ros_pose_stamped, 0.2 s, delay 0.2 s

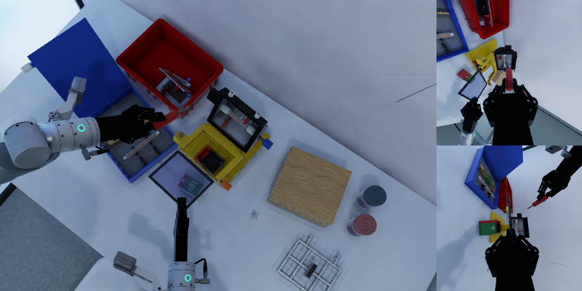R 444 7 130, 77 60 -20, 26 -2 97, 6. L 541 133 246, 74 -42 -53, 56 -5 83, 20. Camera 383 -143 1030, 23 17 -96, 60 -80 0
right_pose: {position: {x: 0.4441, y: 0.0066, z: 0.1304}, orientation: {x: 0.400, y: 0.662, z: 0.592, w: 0.227}}
right_gripper: {position: 0.0056}
left_pose: {position: {x: 0.5410, y: 0.1329, z: 0.2461}, orientation: {x: 0.700, y: 0.525, z: 0.194, w: 0.444}}
left_gripper: {position: 0.0197}

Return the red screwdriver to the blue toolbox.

right_pose: {position: {x: 0.4515, y: 0.0049, z: 0.1274}, orientation: {x: 0.398, y: 0.664, z: 0.592, w: 0.225}}
right_gripper: {position: 0.0000}
left_pose: {position: {x: 0.5410, y: 0.1329, z: 0.2459}, orientation: {x: 0.699, y: 0.525, z: 0.194, w: 0.445}}
left_gripper: {position: 0.0000}
